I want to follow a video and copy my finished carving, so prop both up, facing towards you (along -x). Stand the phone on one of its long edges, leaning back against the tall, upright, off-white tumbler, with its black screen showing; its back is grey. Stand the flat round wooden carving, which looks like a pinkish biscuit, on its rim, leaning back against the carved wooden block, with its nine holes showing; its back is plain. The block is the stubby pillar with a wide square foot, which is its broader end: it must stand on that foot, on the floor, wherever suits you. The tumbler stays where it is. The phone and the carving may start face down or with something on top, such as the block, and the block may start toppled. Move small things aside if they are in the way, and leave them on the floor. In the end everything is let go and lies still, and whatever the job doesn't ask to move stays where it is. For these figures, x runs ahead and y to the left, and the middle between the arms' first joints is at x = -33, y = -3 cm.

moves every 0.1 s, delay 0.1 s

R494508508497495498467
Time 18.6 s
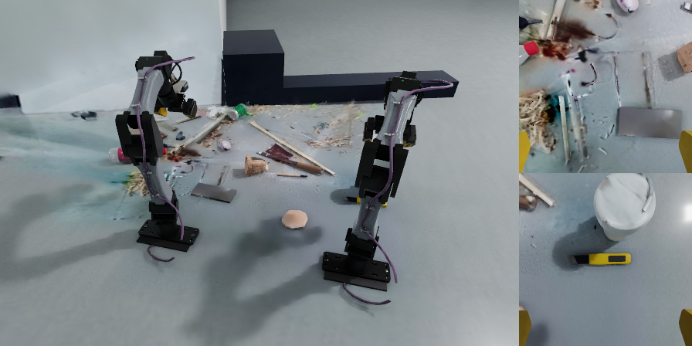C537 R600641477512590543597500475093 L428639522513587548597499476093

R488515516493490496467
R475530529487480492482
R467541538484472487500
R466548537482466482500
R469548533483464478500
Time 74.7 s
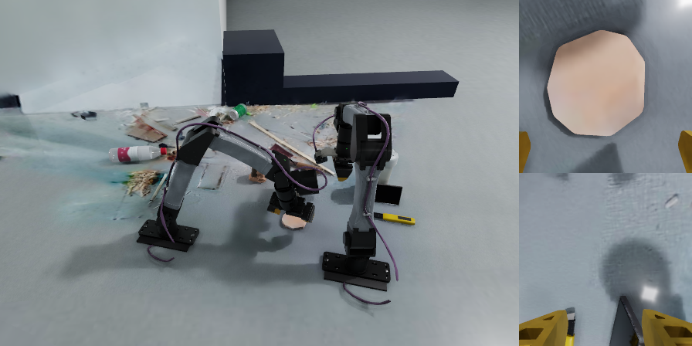C537 R572686491497599488508512599044 L529700456523592530590492456093

hold
L499501502
hold
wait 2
L499516501501500504500
L497531500501500507500
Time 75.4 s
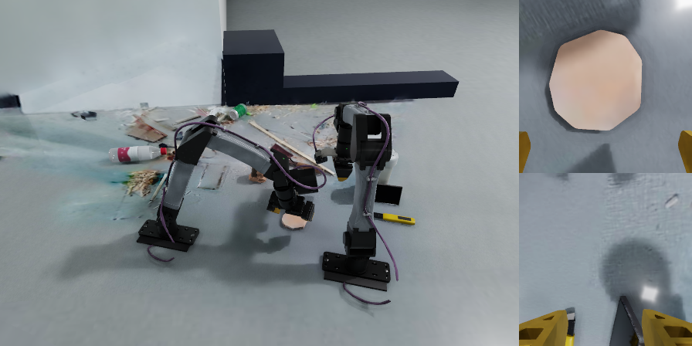C537 R572686491497599488508512599044 L528699456524592531590491457093

L497539500501501509500
L497546500501501511500
L500536501501500508500
L504523503500500504500
L510513510
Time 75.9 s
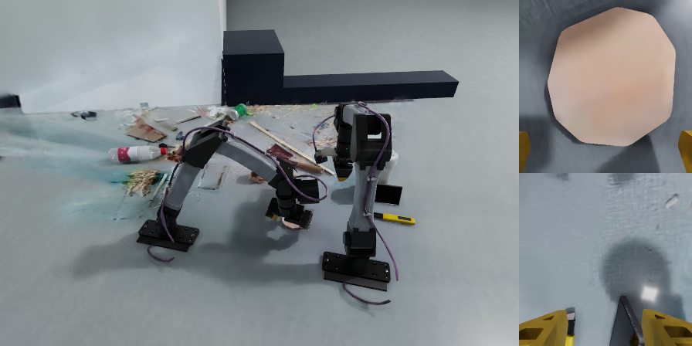C537 R572686491497599488508512599044 L526708456515594532590500457093

L514510517
L517511521
L520510526
L519509520
L516508511500503499500
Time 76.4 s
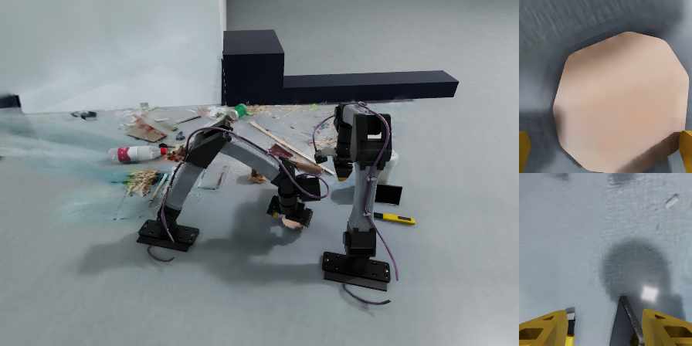C537 R572686491497599488508512599044 L527709462513594532591502458093

L513508504499503499500
L512508503499503499500
L512508503
L512508503
L510508502
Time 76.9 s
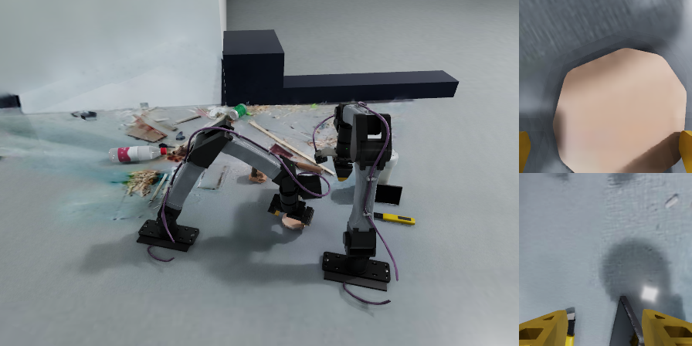C537 R572686491497599488508512599044 L529709463514594532590502457093

L506507502
L501507501
L498506500
L496506499
L496504499
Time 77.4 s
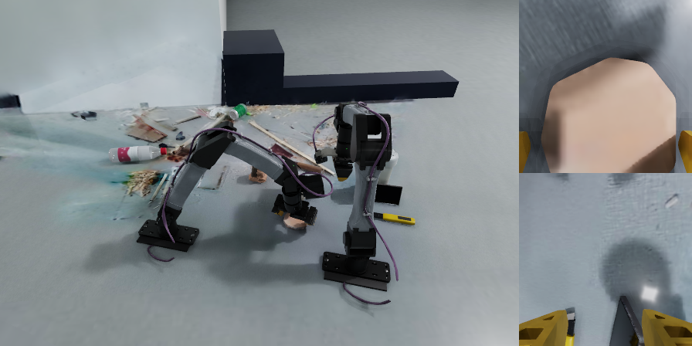C537 R572686491497599488508512599044 L531711464515593532590500456093

L498498498
L499495498
L499495499
L500495499
L500495499
L500495499
L500495499
L500496499
L500496499
L500496499
L500496499
L499497500
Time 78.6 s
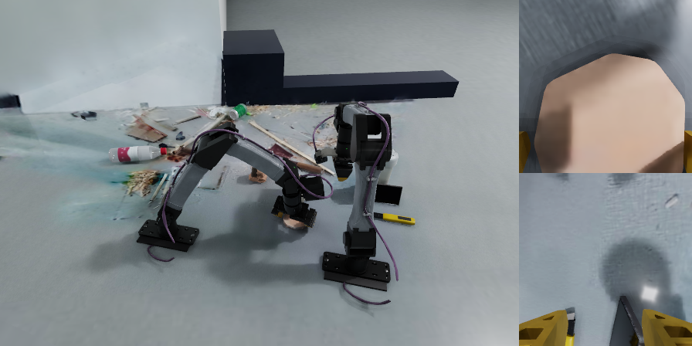C537 R572686491497599488509512599044 L531712464514594531590501456093

L499498500
hold
hold
hold
L499501500500500501473
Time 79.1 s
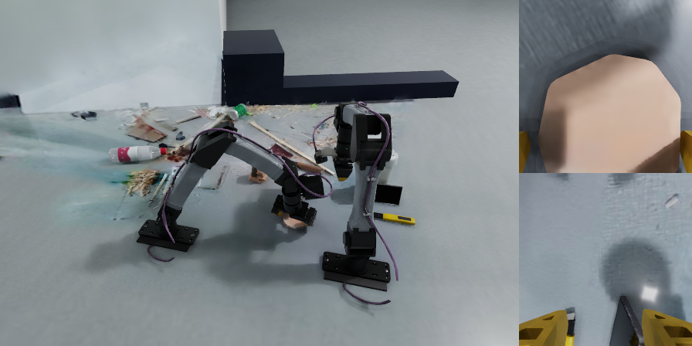C537 R572686491497599488509512599044 L531711464515594531590500456093

L500501500500500501473
L500501500500500501482
L500501500500500501482
L500501500500500501482
R496496498503498506500 L500487501
R493492496505496512500 L500473501
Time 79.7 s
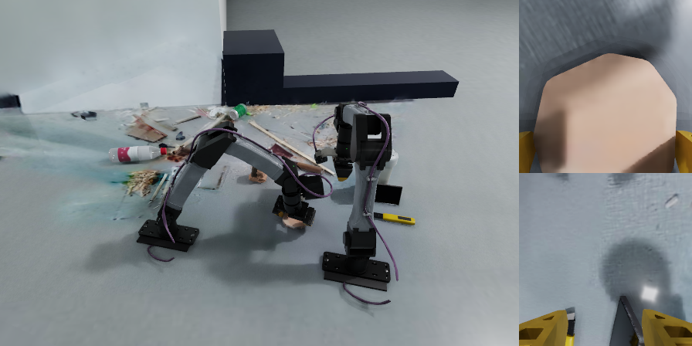C537 R572686491497599488508512599044 L531711464515594531590501456085

R484484494511492523500 L488465511488505505490
R476475492518489533500 L477460520477510508490
R465469495526486539500 L464465527465516506490
R455467500532484541500 L458473526458520503490
R443474504536481541500 L459475513454524494490
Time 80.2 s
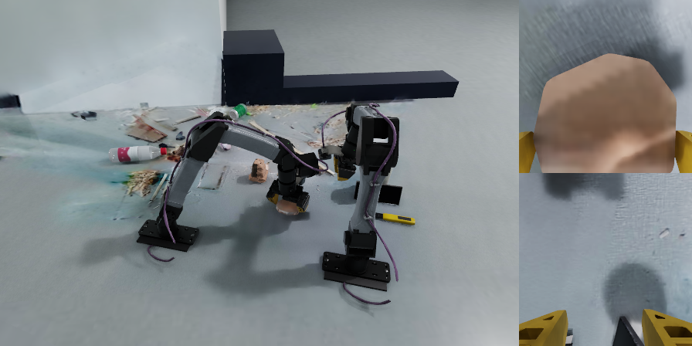C537 R568681488471596500501501600044 L524701473510599511588496453085

R437478506538480541500 L462475501452526486490
R429484502539479541500 L468467495454524476490
R424486499539478541500 L474458495457520468490
R425487494536478537500 L483457493466515467490
R429485492533479533500 L491459491474511469490
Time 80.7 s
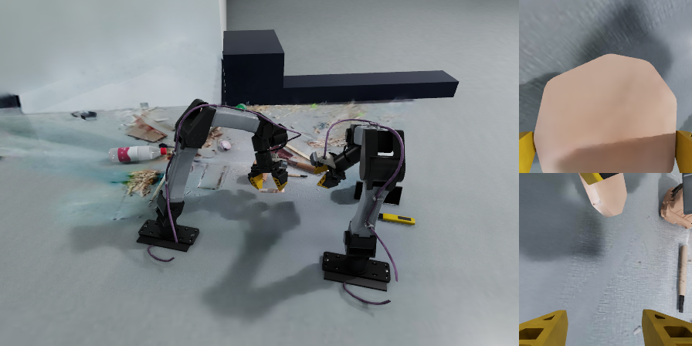C537 R546682483431571517489466594044 L509692483525588460575456450085

R446483500527486525500 L497471486483509477490
R459483507520492518500 L501480484488507484490
R476481511515496513500 L502487486492505490490
R485482508511498510500 L502490489493503493490
R491485503507498508500 L501491490494503495490
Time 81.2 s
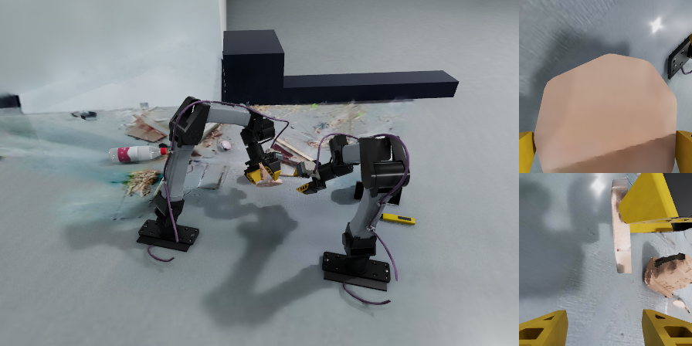C537 R530683481417552520486446583044 L507685483538576446561436453085

R492487499505497507500 L501492491495502495490
R492488497504497506500 L501493492496502496490
R493488497504497506500 L500495495497501498490
R494490497504497505500 L500497497
R496492498503498504500
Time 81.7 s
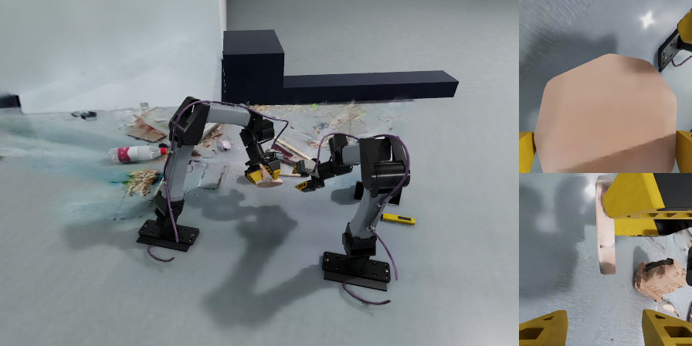C537 R529680482415548521488443581044 L507683481540571442557432455085

R497496499502499502500
hold
hold
hold
hold
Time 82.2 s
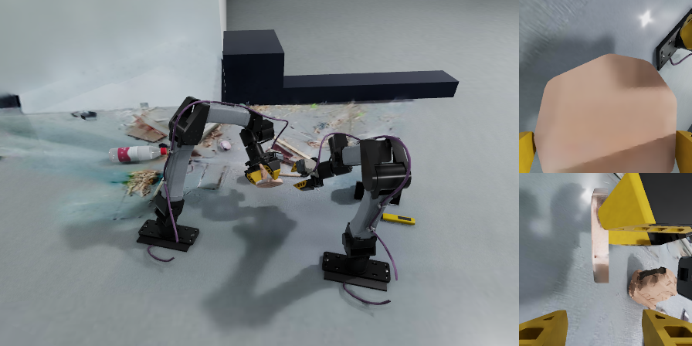C537 R528679482413545521488440579044 L507683480540571442557431455085

R493505501500499500500
R484508503
R475513505500498500500
R471517510
R476520514
R481519516500504498500
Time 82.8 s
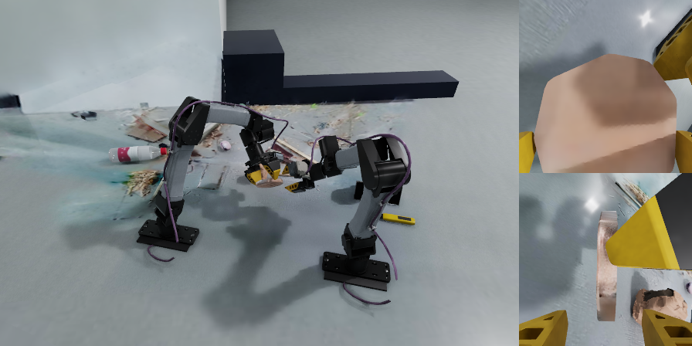C537 R519681480411543515485440578044 L507683480540571442557431455085

R491513516501505497500
R497509514501505497500
R502508511501504497500
R502508509500504497500
R502509508500503497500
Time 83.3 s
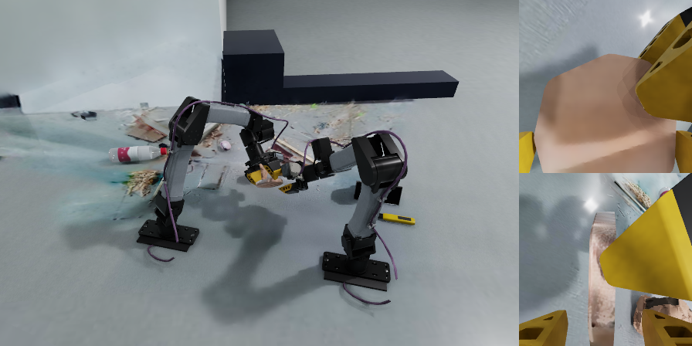C537 R515683482411542516486439578044 L507683480540571442557431455085

R503509508500503497500
R502508506500502497500
R502504505
R501501504
R501499503
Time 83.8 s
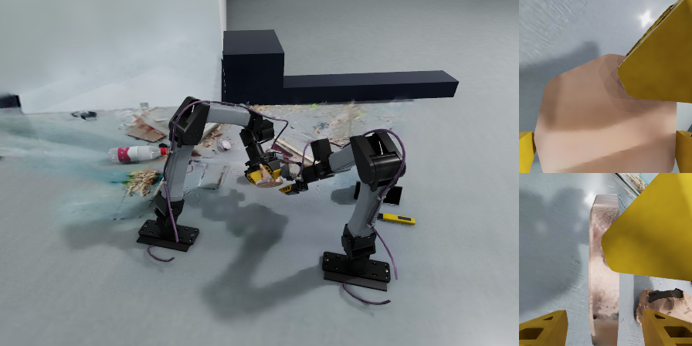C537 R515685483412545518486441579044 L507683480540571442557431455085

R500498502
R500498502
R500497502
R500497501
R500497501
R500497501
R500497501
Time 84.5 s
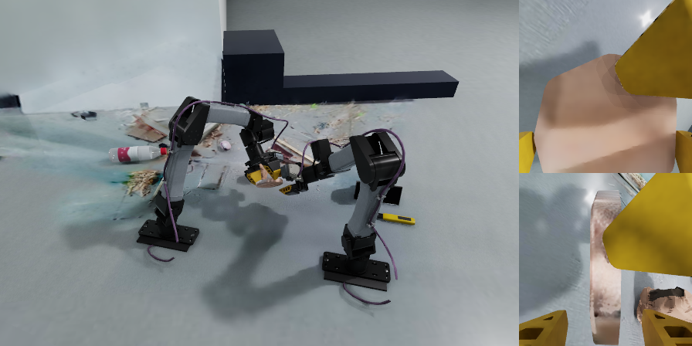C537 R515685484413545518486440579044 L507683481540571442557431455085

R499498500
hold
hold
hold
R500500500499500500460
R500500500499500500460
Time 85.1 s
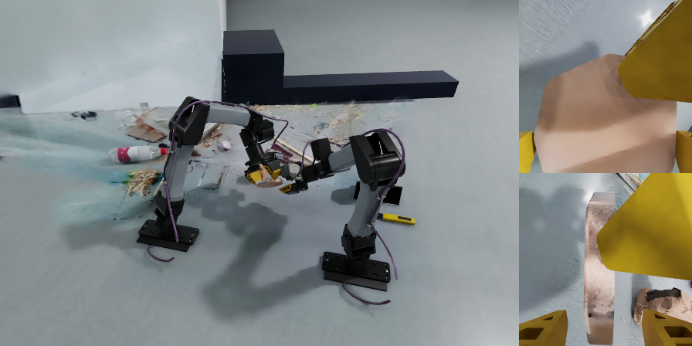C537 R515685484412545518486440578034 L507683481539571442557431455085

R500500499499500500477
R500499500499501501488
R500500500499501501488
R500500500499501501488
L500500501500500499514
L500500501500500499510
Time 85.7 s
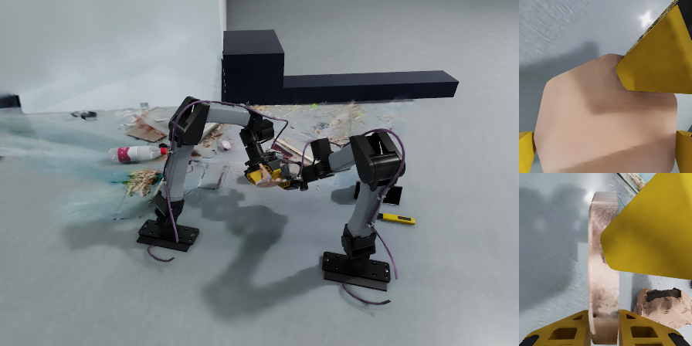C537 R515685484413545518485439578013 L507683481540571442557431455085

L501500500500500499508
hold
L496491507
L491482515
R500501498 L479471533502497499500
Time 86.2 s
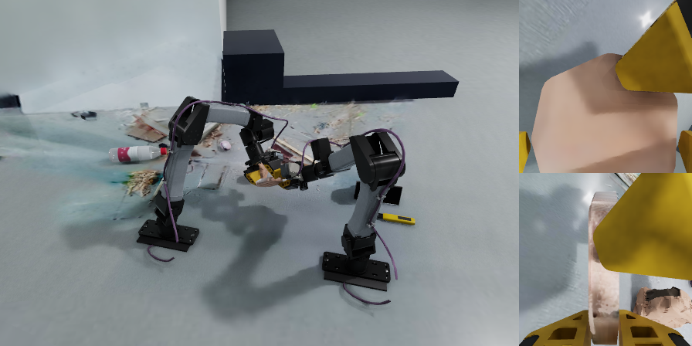C537 R515684484412544519487440579013 L507682481540571442557431455093

R500502497 L467468547502494500500
R498503502494501499490 L452477557503487502500
R496503507488503498490 L444488559504483504500
R491504517477507497490 L439497553504481506500
R486504525468511496490 L439496550507481505500
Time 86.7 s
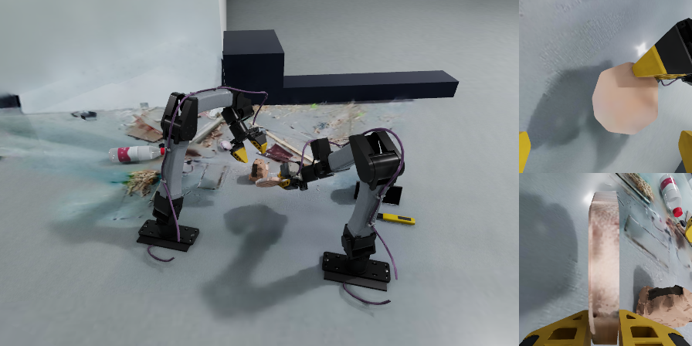C537 R515685485413545518488444582013 L494671504552573456564433462093

R482506528462514494490 L450494537507486504500
R482511525457517492490 L459495526506490503500
R482517520454519490490 L477500512503496502500
R483520517452520488490 L488502504
R485522514453520487490 L496502499
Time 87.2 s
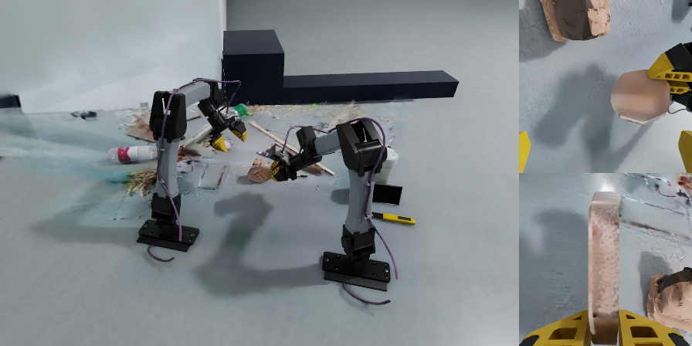C537 R507687498418556510501483599013 L477668518557578473572437471093

R486523513455520486490 L496502499
R493525511464517488490 L496502499
R499526509472513490490 L496502499
R503520503482508492490 L497502499
R503512500489504494490 L497502499
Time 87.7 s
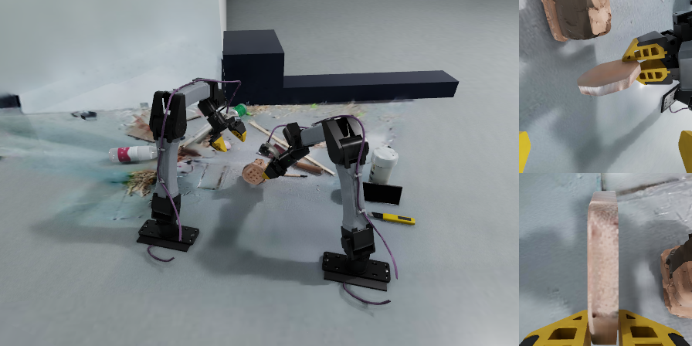C537 R502695505425566500521524595013 L477669518556578472572437470093

R503505499494502496490 L498502500
R502502500496501497490
R501501501497500497490
R501501501498500497490
R501502501
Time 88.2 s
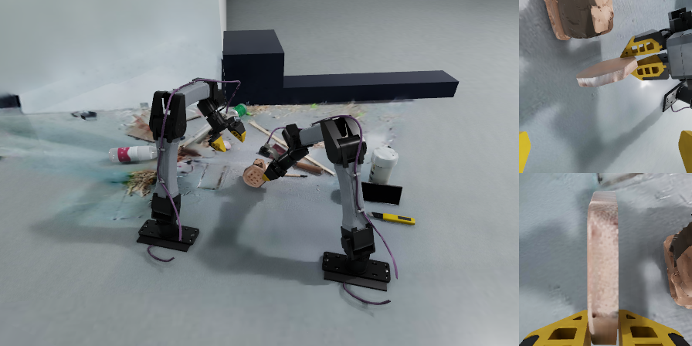C537 R502696505427568498524529593013 L476669518556578472572438469093

R501504499
R501504498
R500502499
hold
R499498501
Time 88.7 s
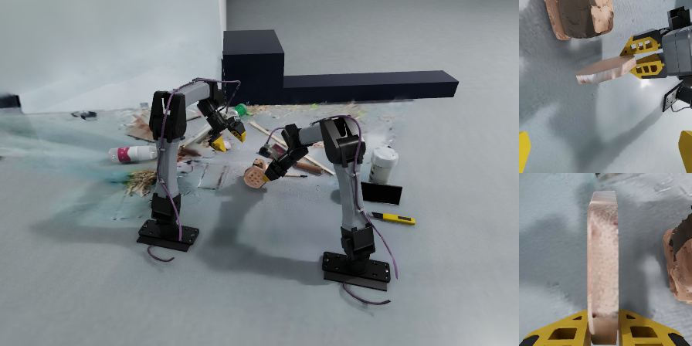C537 R503697505429570497525530592013 L476669518556578472572438469093

R499498501
hold
hold
hold
R502505508
R504510517
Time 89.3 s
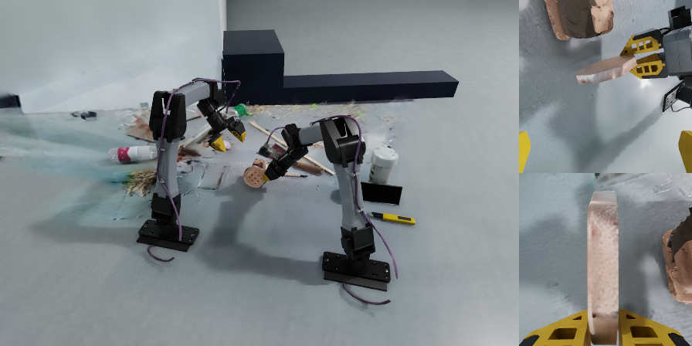C537 R503697505429570497525530592013 L476669518556578472572438469093

R506516521
R507520519
R509518513
R507515509
R504508505
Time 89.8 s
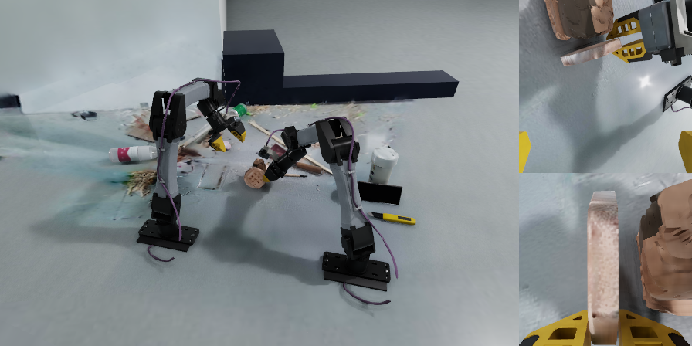C537 R503703511429570496525530592013 L476669518556578472572438469093

R503507503
R503507502
R504507502
R504507502
R504507502
R504507502
R503506502
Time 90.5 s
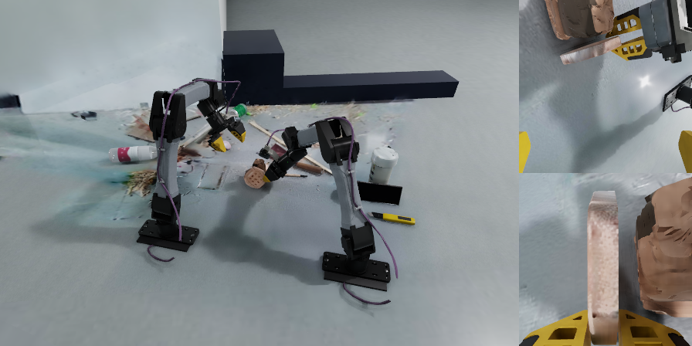C537 R503703512428569496523530592013 L476669518556578472572438469093

R503506502
R503506501
R503506500
R503506500
R503506499
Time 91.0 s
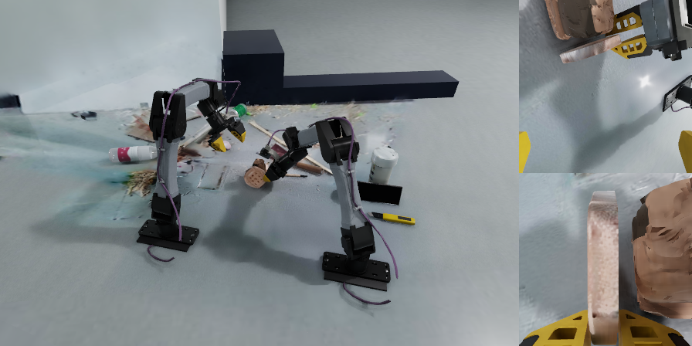C537 R503703512427568496523530593013 L476669518556578472572438469093

R503506499
R503505499
R501502500499500499490
R500499502499500500490
R501500503
R501500503
R501500503499500500514
R501500502500500499514
R500499502500500499512
